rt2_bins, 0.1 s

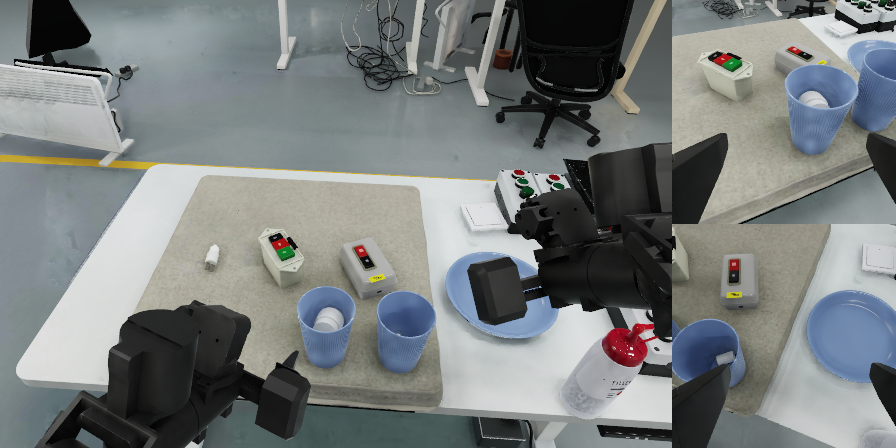R 365 -150 210, 62 26 -74, 39 -92 0, 86. L 278 148 148, 83 -31 -47, -34 -94 0, 86. Camera -1 38 605, 74 6 -67, 9 -100 2

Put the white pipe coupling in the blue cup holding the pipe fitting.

1 128 128 128 128 128 128 0 128 128 128 128 128 128 0
